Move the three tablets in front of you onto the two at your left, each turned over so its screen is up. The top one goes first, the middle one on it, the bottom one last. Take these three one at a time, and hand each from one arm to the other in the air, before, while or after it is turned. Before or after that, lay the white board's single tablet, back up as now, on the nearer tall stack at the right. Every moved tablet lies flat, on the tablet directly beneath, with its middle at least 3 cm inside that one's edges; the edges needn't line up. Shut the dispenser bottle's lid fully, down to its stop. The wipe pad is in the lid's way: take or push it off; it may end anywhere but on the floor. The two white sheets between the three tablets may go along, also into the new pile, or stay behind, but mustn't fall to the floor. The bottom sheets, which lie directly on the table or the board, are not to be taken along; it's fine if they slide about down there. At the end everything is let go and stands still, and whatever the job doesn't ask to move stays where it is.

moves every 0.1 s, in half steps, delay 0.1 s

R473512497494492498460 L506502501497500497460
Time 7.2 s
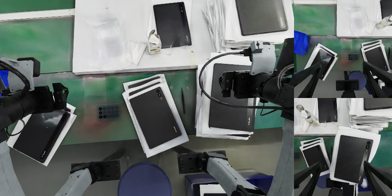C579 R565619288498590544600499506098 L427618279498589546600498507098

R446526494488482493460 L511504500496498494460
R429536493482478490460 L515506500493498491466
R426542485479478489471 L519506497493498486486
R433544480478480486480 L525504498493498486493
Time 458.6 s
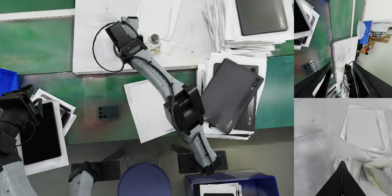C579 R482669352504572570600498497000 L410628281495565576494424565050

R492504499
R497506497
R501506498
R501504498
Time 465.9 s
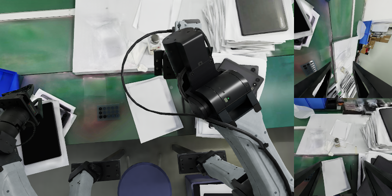C579 R520611305498571570600499505097 L410628281495565576494424565050

R506492496
R506492496
R506492496
R506492496
R504492495
R503490497
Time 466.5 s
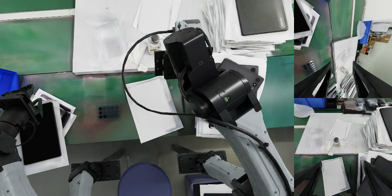C579 R521611305497572570600498506097 L410628281495565576494424565050

R501490498
R500492500
R499492502
R499494502
R499494502
R499494502
R499492502
R499492502
R499492502
R499492502
R499492502
R499494502
R499494502
R500494500
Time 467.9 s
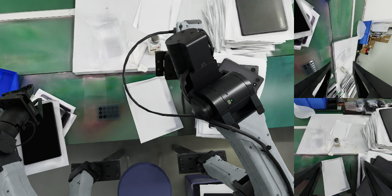C579 R521610305497571570600499506097 L410628281495565576494424565050

done
